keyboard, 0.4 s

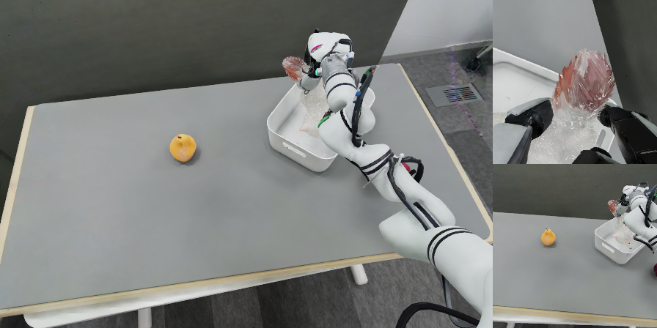R 147 590 597, -17 93 32, 18 -29 94, 39, tips 22 38 153, 20 103 163, 0 67 90, -19 65 80, -38 66 75. Camera 758, 0 87 49, 100 0 0

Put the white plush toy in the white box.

> f15 x39
